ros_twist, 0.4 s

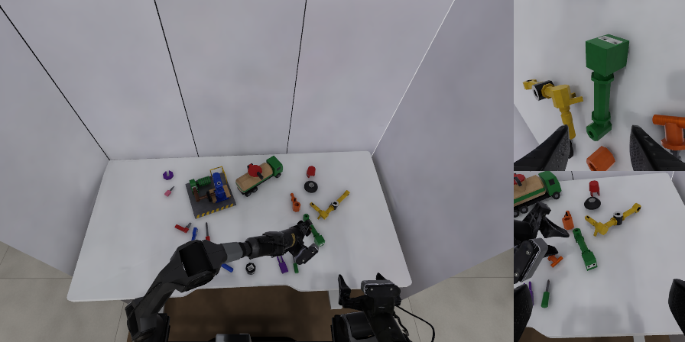R 99 -300 247, 85 9 -52, 7 -100 -6, 100. L 300 -183 82, 47 -52 -71, -38 61 -70, 44. Camera -105 -28 1071, 56 1 -83, 2 -100 -1

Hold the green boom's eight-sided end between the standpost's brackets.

right_twist: {linear: {x: 0.000, y: 0.000, z: 0.000}, angular: {x: 0.00, y: 0.00, z: 0.00}}
right_gripper: {position: 0.100}
left_twist: {linear: {x: 0.010, y: -0.012, z: -0.027}, angular: {x: 0.02, y: 0.00, z: -0.03}}
left_gripper: {position: 0.045}
